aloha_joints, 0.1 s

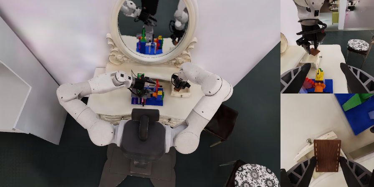R joints 44 -62 -75 -92 19 -23 38, 468 -262 138, 11 -2 -99, 55 83 4, 45. L joints -16 -37 25 -114 -78 6 -27, 370 -55 261, 5 -90 -43, -100 -3 -5, 61. Camera -199 12 1242, 47 2 -88, 6 -100 1
[-0.275, -0.649, 0.435, -1.983, -1.359, 0.107, -0.478, 0.74, 0.766, -1.089, -1.303, -1.608, 0.323, -0.406, 0.661, 0.55]

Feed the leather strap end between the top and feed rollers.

[-0.275, -0.649, 0.435, -1.983, -1.359, 0.107, -0.478, 0.75, 0.791, -1.096, -1.293, -1.637, 0.402, -0.357, 0.702, 0.00]
